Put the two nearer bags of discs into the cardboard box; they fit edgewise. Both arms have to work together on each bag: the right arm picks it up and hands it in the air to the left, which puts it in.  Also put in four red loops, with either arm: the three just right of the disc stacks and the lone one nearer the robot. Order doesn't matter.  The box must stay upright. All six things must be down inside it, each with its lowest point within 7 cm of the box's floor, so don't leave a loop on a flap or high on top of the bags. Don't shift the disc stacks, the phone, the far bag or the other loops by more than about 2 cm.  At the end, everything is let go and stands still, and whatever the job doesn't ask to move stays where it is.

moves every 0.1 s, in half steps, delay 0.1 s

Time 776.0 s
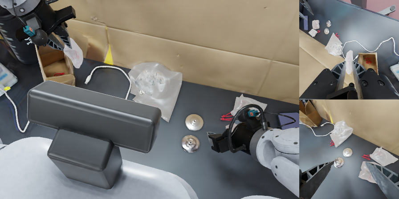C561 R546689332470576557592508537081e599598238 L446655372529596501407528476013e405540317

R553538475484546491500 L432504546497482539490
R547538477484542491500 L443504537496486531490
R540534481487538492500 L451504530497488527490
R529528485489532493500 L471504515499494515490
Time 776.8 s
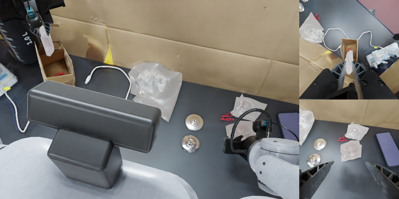C561 R562700326505587550599500489081e599603241 L431655381500600500407500462013e419540323

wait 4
R501526515 L497530503
R504552528 L497562503498498501490
R500558530 L497588499494498506490
R498550524 L498596501493500511490
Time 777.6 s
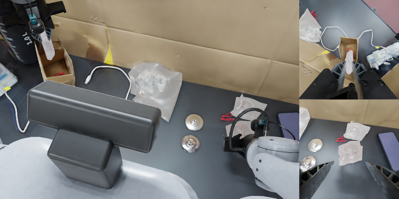C561 R563706329506586550599499489082e599607244 L430663382498600500408499461013e420543327

R497536520 L500594500492500513490
R498528513 L499588498492500513490
R498516507501498502460 L497576499493500511490e514560539
R499510503501498502460 L496566495496500508490e503554531
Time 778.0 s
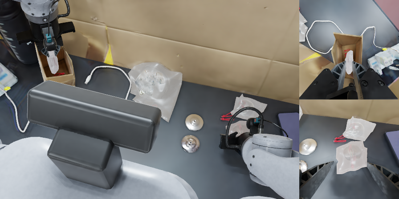C561 R563712333505586550599500490075e598612248 L429680382489599496409489461013e426554337

R502504499498500501460 L499552496
R501504497497500499460 L498540494
R501504496497500499460 L499522498497500499515
R501504496500500500460 L501510497497500499515
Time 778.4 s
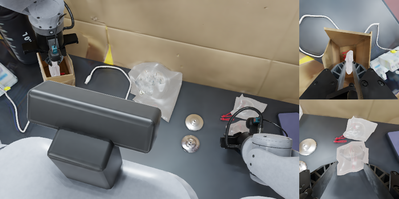C561 R563712334505586550600500490060e597612248 L428689382487599495409486461014e426561341

R501502496 L502504499500500500512
R501504496 L502504499
R501504496 L501502497
R501502496 L504502499
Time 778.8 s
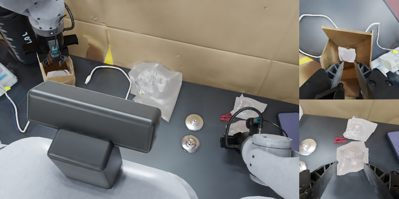C561 R563712334505586551600500490060e597612248 L428690382487599495409486461027e426562341

R501502497
hold
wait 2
R499472492 L503468501
R497442486 L508438504
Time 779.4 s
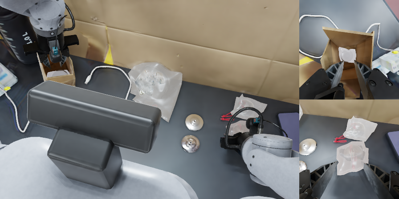C561 R563712333505587550600500490060e598611248 L429689382487599494409485462027e426561340

R478410499507486502490 L510402509
R463398509513474506490 L509384507
R445422518518464508490 L526394495503506484513e452436445
R437446525520458510490 L543414478504514471513e428446441
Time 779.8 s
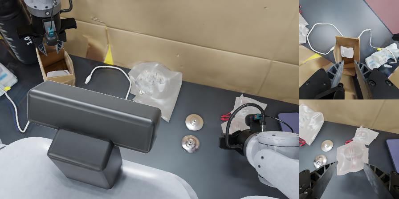C561 R556698331495585552600504504060e599604242 L431671382488599494408487463030e423551334

R428462524519454510490 L559448457504518458507
R428464524519454510490 L572468451504520452500
R426466525519454510490 L573480444501520451500
R424464525519454510490 L574478446504520452500
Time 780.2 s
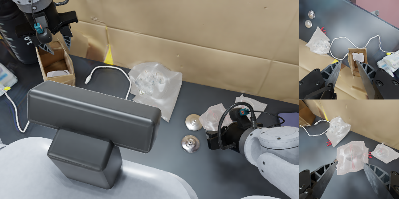C561 R541691334470577556592509537060e599603242 L443662373516599496404514476040e408546324

R424464525519454512490 L574478446504522452500
R423462528519454512490 L574478446503522450500e405556466
R425464529519454510490 L575480448503520450500e411570471
R422460530519454512490 L576482447502520448500
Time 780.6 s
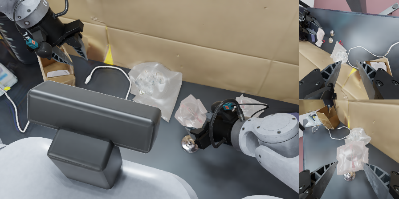C561 R525686336445568549574511567060e599606247 L457658363546588493411546492040e391553317

R422460530521454511490 L574492452501522451500
R421460529521454511490 L571504455499522451500
R425462527519456512490 L566518464500520453500
R431464527519460510490 L557528471500516458500
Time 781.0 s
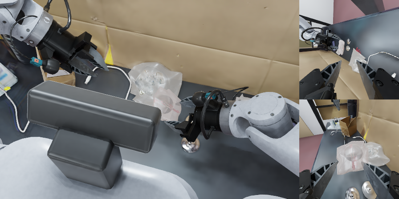C561 R510680339426557535547507588060e597612257 L473657354572568485433574507040e381568317

R444470522515468507490 L546532479499512468500
R452474520513474508490 L534532483497512475500
R473482514508484505490 L518520491498508488500
R489490510504494501490 L503512497
